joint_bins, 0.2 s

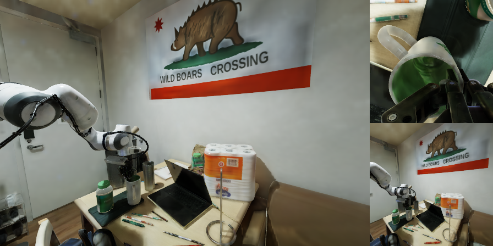R joints -6 35 27 -101 -22 132 9, 632 196 145, 1 -1 -100, -34 94 -1, 9. Camera 233 -629 599, 74 66 -12, 66 -75 -2

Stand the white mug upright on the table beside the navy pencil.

120 117 130 122 133 124 122 0
